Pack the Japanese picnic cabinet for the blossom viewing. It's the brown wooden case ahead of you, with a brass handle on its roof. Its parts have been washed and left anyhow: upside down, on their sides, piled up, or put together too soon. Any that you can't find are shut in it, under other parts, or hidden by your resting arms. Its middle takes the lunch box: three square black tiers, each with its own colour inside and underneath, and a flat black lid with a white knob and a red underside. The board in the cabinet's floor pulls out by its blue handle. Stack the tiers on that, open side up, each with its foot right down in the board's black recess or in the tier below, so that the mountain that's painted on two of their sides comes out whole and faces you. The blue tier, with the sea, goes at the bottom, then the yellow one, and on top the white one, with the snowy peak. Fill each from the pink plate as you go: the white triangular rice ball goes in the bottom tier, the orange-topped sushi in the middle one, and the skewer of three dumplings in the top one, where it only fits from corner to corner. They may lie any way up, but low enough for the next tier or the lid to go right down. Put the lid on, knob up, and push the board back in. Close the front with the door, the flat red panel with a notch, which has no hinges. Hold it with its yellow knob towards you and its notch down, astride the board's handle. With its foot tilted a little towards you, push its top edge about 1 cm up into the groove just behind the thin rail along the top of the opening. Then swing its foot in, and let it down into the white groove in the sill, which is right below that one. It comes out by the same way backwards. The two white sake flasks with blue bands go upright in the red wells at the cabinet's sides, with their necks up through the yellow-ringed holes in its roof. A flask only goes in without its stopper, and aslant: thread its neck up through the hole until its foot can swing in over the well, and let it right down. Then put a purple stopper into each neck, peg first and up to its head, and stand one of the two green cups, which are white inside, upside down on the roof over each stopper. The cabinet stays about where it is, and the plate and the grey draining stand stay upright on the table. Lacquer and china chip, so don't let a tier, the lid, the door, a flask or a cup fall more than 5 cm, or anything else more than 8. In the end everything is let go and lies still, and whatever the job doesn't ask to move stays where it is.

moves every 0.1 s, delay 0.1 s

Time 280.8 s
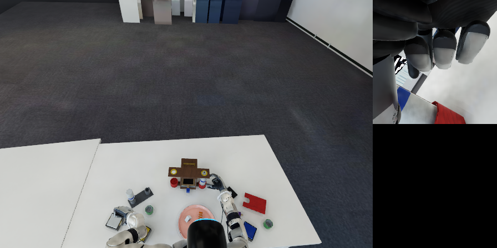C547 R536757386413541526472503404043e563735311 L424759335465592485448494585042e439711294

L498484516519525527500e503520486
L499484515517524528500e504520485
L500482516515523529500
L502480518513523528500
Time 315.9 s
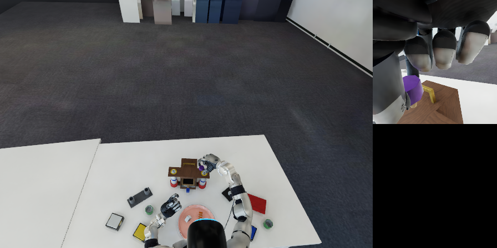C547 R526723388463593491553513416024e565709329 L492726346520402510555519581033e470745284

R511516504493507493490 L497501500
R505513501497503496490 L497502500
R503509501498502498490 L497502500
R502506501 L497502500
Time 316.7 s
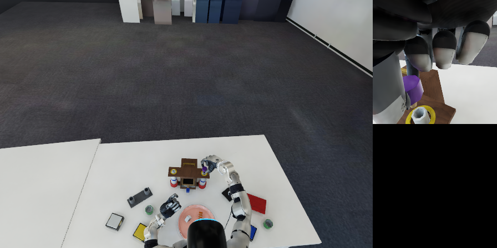C547 R529728389470594485546500411024e563707330 L491726346519402510554519582033e470745283

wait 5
R500502500501500499490
R500504500502500499490
R500505500502500498490
R499505500503500498490
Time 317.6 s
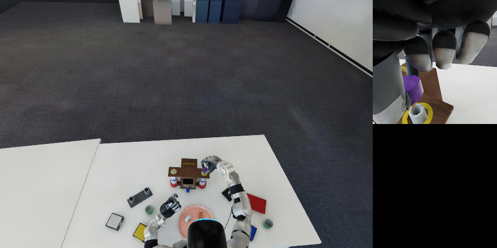C547 R530729389472595486546500411024e564708329 L491726346519402510554519582033e470745283

R499504500
R499503500
R500502501
R500502500
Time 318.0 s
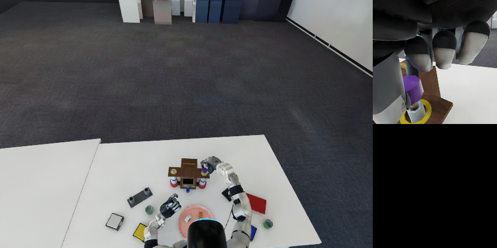C547 R529731389473596488546502411024e564709329 L491726346519402510554519582033e470745283

R500504500
R499505500
R499505500
R499507499
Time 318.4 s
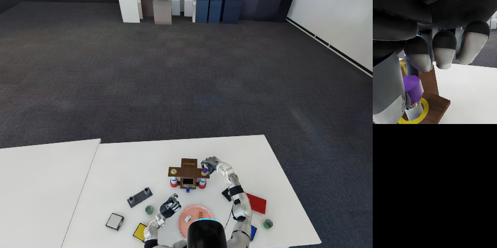C547 R530732389473596488546502411024e564710329 L491726346519402510554519582033e470745283

R498507499
R497506500
R498505500
R499505499
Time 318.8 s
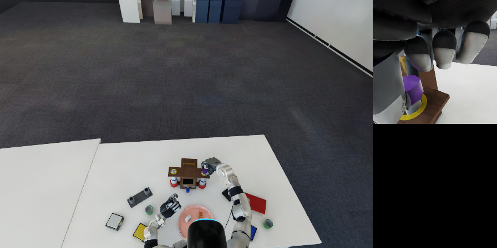C547 R530734389473596488546502411024e564710329 L491726346519402510554519582033e470745283

R499503499
R499502499
R499502499
R499502499
R499502499
R499502499
R500502499
R500502499
hold
R500500500
hold
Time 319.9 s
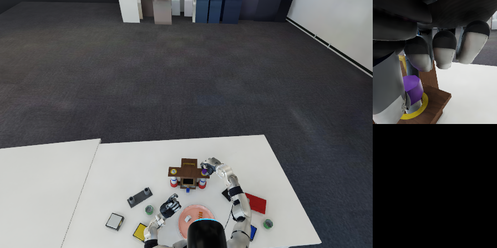C547 R529735389473596489546503411024e564711329 L491726346519402510554519582033e470745283

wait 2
R500500500500500500517
R500500500500500500517
R500500500500500500511
R499497501
R499497501
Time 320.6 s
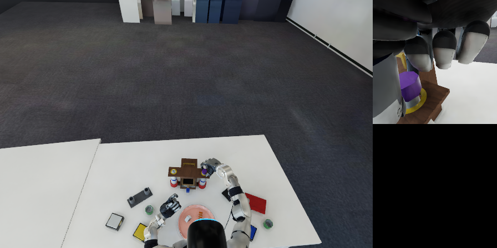C547 R530735389474596487546501411032e564711329 L491726346519402510554519582033e470745283

R499497501
R499497501
R503493502
R506489504
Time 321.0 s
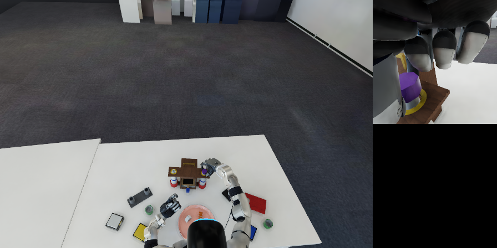C547 R530735389474596488546501411033e564710329 L491726346519402510554519582033e470745283

R512484506
R516481506
R522492500498503504500
R527504494497505508500
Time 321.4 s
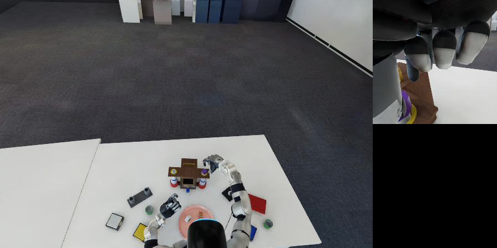C547 R534730391474596489546502411033e564707329 L491726346519402510554519582033e470745283

R531516485496508511500
R532520479497509513500
R533520471498512512500
R532517467499513511500
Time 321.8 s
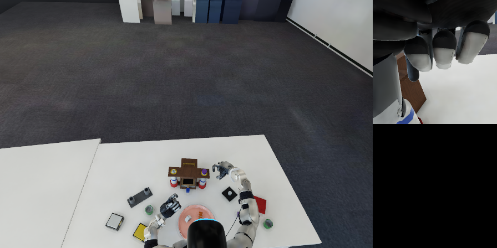C547 R547738385462592486535500406033e573713322 L491726346519402510554519582033e470745283

R529517462500515510505
R527517461501516510505
R526517460502518510500
R526516460502519510500
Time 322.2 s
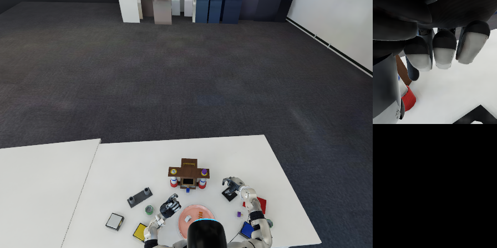C547 R558749370451587491517499401035e583721304 L491726346519402510554519582033e470745283

R527514458502519508500
R529512457503518507500
R528510460503516504500
R527509464503514502500
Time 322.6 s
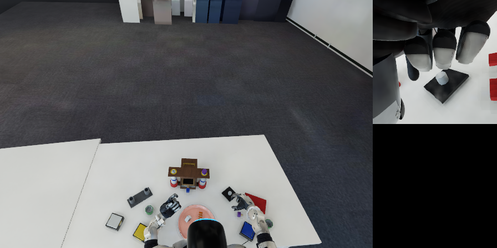C547 R568758353442581502494498400036e587724284 L491726346519402510554519582033e470745283

R520509477503510501500
R514511485502507501500
R509512492501504500500
R507514493
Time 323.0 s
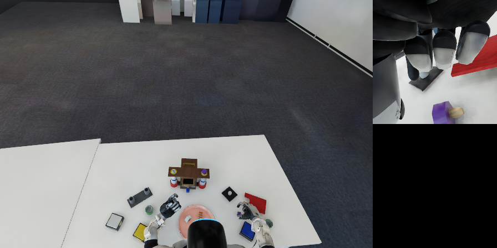C547 R574761346441580512482501402036e586723275 L491726346519402510554519582033e470745283

R505510495
R503507495
R502505495
R502504495
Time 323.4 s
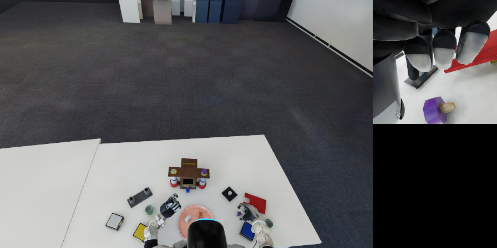C547 R575763346441580513481502402036e585724275 L491726346519402510554519582033e470745283

R502504495
R502503496
R502502498
R501501498
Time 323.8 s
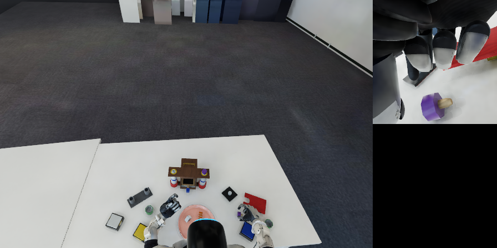C547 R575764345441580512481501402036e585724275 L491726346519402510554519582033e470745283

hold
hold
hold
hold
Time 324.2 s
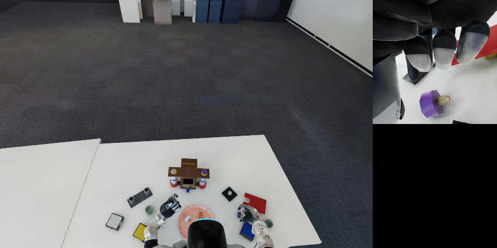C547 R575764344442580512481500402036e585724275 L491726346519402510554519582033e470745283

hold
R502508502
R503517504
R502521504
R501522502
R500517501
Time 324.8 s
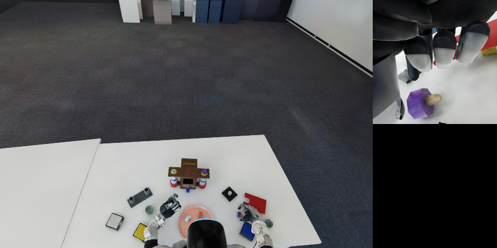C547 R577768346442581513481502402036e584726277 L491726346519402510554519582033e470745283

R500514500
R499510499
R498506499
R497504500499499501462
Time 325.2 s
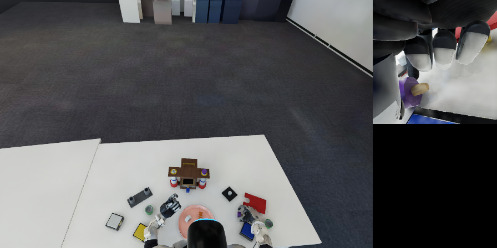C547 R577772347443581512481501402036e584728279 L491726346519402510554519582033e470745283

R497502500499499501462
R497502500499500501480
R497502499499500501480
R497502499499500501480
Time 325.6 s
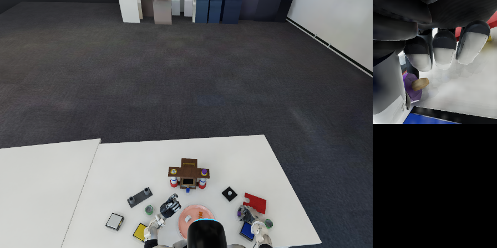C547 R577772347443581512481501402024e583728280 L491726346519402510554519582033e470745283

R498500499
R498498499
R499498499
hold
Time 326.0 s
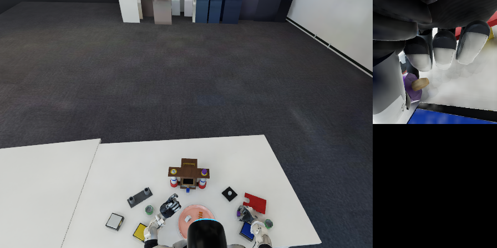C547 R576772347442581511481500402024e583728279 L491726346519402510554519582033e470745283

R501499501
R502499501
R502499501
R501499501
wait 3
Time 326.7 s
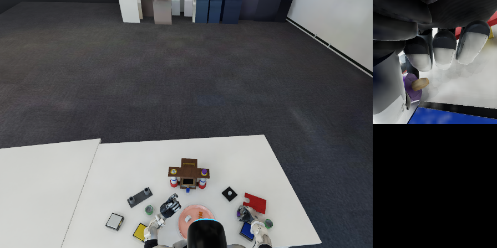C547 R577772346442581511481499402024e583728279 L491726346519402510554519582033e470745284

hold
R500495500 L507498505508499507500
R500490500 L513496511516498515500
R500482500 L519495512523498522500
R499477500 L521497511525498526500
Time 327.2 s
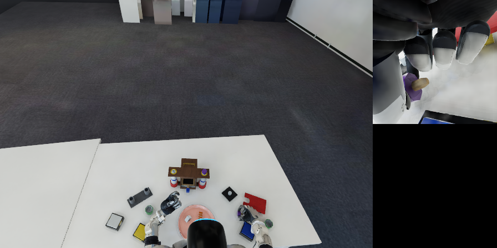C547 R577770347442581511481500402024e584727278 L494725348530405499551515585033e469744288

R494473503500499503490 L520498507527498527500
R488471506500499507490 L518499505528498527500
R472472510498496516490 L515501503528498527505
R459474512496494522490 L513502502529498527505
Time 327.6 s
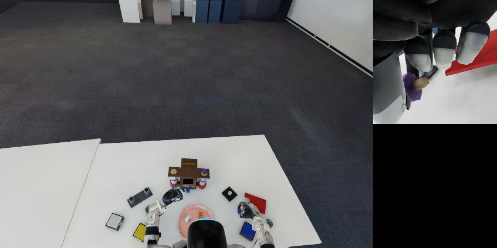C547 R574761348438578509483498402024e586725278 L500723351558424472546503589034e467742296

R447476512494491528490 L510502501529497526500
R440479508492489531490 L509501501530497526500
R437479504491488532490 L509500502531498525500
R436478501490489533490 L509499503532499525500
